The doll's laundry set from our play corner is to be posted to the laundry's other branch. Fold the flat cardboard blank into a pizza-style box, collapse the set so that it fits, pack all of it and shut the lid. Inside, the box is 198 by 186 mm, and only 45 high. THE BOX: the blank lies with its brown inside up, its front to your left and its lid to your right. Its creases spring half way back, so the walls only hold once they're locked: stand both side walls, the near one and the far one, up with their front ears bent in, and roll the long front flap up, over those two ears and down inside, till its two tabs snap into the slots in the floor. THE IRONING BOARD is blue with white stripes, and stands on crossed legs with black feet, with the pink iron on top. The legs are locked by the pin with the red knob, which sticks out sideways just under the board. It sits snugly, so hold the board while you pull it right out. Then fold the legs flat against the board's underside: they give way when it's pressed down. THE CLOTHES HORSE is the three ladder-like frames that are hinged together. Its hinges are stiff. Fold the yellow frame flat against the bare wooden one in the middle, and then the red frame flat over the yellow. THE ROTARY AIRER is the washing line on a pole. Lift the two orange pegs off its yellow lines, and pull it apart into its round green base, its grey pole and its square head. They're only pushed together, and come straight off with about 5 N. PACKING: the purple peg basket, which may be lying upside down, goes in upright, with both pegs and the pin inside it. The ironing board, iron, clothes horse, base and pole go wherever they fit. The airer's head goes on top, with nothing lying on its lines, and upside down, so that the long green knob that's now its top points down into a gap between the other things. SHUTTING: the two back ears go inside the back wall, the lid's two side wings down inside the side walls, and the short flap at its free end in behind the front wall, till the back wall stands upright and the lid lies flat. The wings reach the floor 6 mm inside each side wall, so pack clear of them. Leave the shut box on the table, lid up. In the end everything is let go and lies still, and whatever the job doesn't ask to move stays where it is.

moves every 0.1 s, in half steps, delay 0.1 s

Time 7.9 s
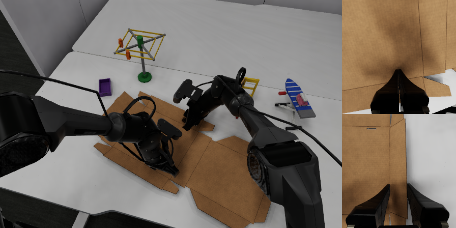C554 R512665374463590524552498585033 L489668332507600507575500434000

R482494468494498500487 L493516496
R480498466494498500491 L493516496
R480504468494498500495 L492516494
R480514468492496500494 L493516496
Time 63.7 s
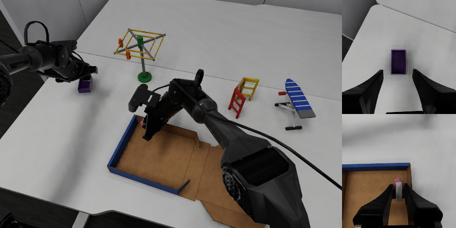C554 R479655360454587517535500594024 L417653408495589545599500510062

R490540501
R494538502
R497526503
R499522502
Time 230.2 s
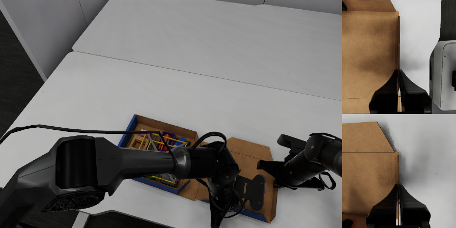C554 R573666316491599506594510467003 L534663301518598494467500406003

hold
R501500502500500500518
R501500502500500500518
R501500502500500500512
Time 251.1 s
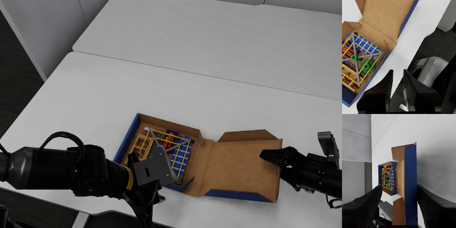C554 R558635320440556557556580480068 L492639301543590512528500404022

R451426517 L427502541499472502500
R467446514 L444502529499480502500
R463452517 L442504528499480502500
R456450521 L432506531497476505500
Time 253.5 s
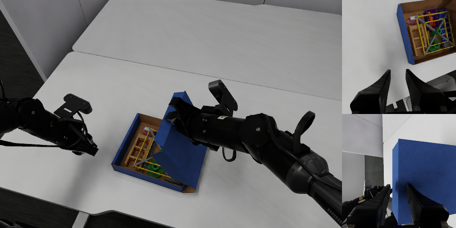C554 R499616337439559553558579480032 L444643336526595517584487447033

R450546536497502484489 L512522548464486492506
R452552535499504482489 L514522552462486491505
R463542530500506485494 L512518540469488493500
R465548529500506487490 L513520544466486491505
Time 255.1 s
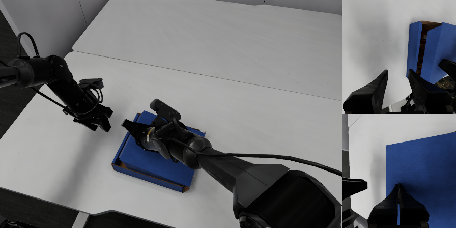C554 R478651345463581546580553473000 L447650354532594488589466470044

R490524509
R490518509
R490516509
R491516511
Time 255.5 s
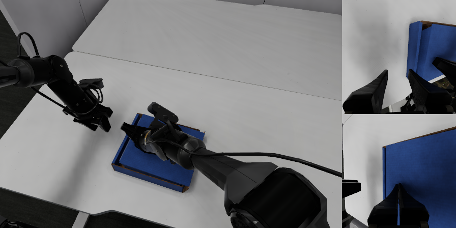C554 R478655345465582545582550472000 L447650354532594488589466470044

R489516512
R489514512
R491512511
R492512509
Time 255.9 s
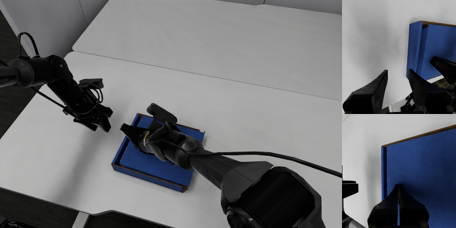C554 R477656346465582545582550472000 L447650354532594488589466470044

R492512507
R493512506
R493512506
R493512506
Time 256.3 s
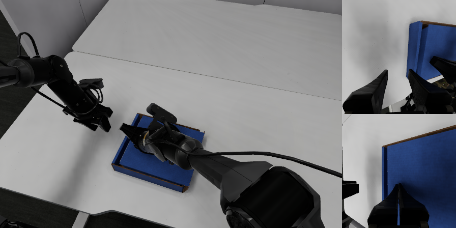C554 R477656346465582546582550472000 L447650354532594488589466470044

R495510504
R500510500
R502510499
R501510498
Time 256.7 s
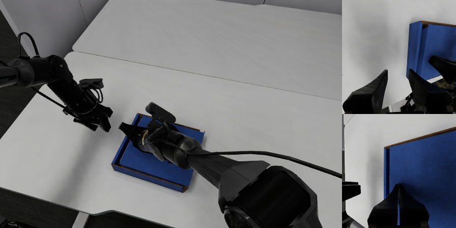C554 R476656347464581547581552473000 L447650354532594488589466470044

R503510497
R503508497
R503508497
R503508497
R503508497
R503508497
R503508497
R503506497
R503506497
R503506497
R503506497
R507482496
R511458495
R530460487497500497500
R547460482498498499500
R565462481498498501500
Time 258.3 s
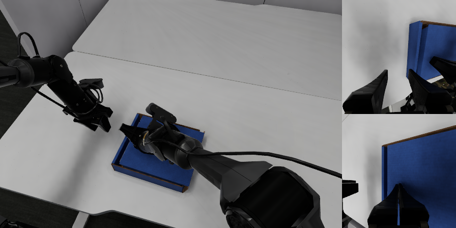C554 R478656345466583544583549472000 L447650354532594488589466470044

R578464483499498504500
R583464484500498506500
R560462492504498507500
R558460493506498507500 L524504497
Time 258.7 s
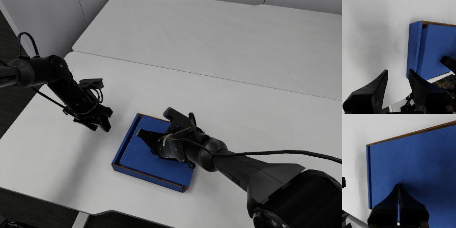C554 R490657340466586539584546471000 L447650354532594488589466470044

R566460491506498507500 L550510491
R578462489506498507500 L568512490
R560460497506500507500 L558510493
R559460495506500507500 L556510498
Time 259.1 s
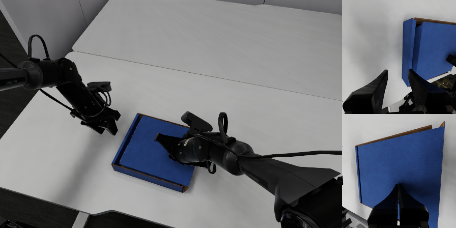C554 R502657336464586535583547470000 L454652352532594486589466469044

R566460491506498507500 L558510497
R578460487506496507500 L563512496
R557460494506498507500 L551510497
R557462494506498507500 L541514498
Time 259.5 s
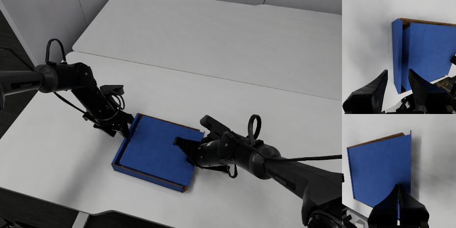C554 R513657332463587533583547470000 L462654350531594487589466469044

R564464491506498505500 L533520499
R562464492506498505500 L529522500
R541470498507498504500 L521514500
R522476504509498503500 L513506500
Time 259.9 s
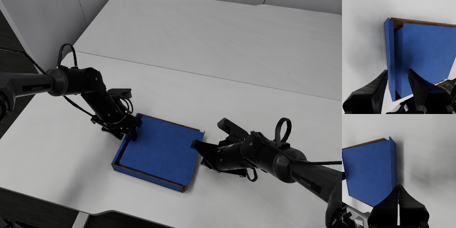C554 R523657329462587531583547470000 L467656350532594487589466469044

R505490509509500503500 L509502502
R496500514509500503500 L507502502
R494506516509502503500 L507502502
R497498518511502503500 L504502501
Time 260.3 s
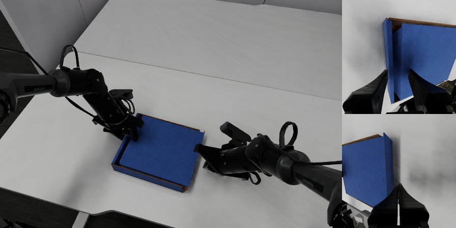C554 R524660328460587529583548471000 L468657350532594487589466469044

R494492523511502501500
R490488524511502501500
R490488524511502501500
R489484526513502500500
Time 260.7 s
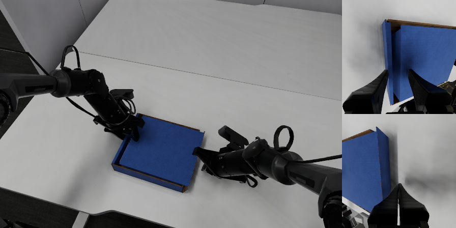C554 R523663328459587528582548470000 L468657350532594488589466469044

R490482528513502500500
R490482528513502500500
R490480528513502500500
R494474529513502500500
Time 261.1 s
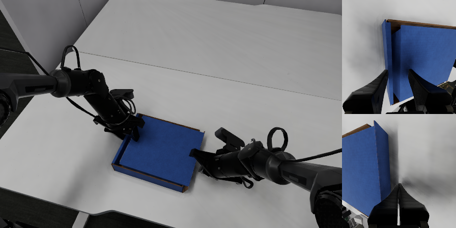C554 R521666328459587528582548470000 L468657350532594488589466469044

R496470528513502500500
R498468528513502500500
R499468525513502500500
R499470525511502501500
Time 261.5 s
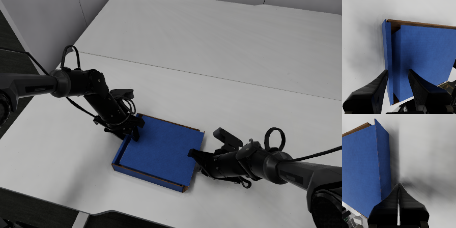C554 R521667328460587529582548470000 L468657350532594488589466469044

R501470525511502501500
R500472521511502501500
R500478515509502502500
R500484508
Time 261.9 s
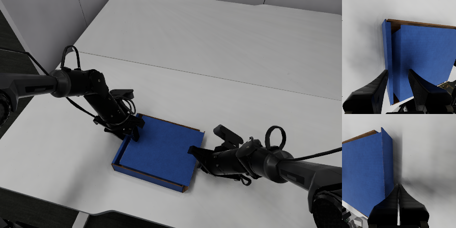C554 R520665330460586531582549471000 L468657350532594488589466470044

R499492504
R501496502
hold
R494498502 L504502499499502498500
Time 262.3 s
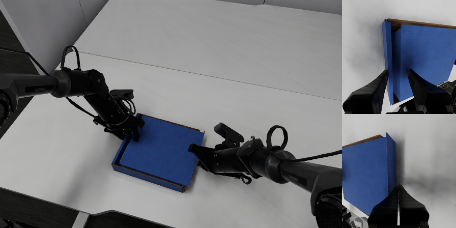C554 R520663331459585533582550472000 L468657350532594488589466470044

R487496504 L508504498
R481494506 L509504495
R476494503499500502500 L510504493498502499500
R477498501 L512506490
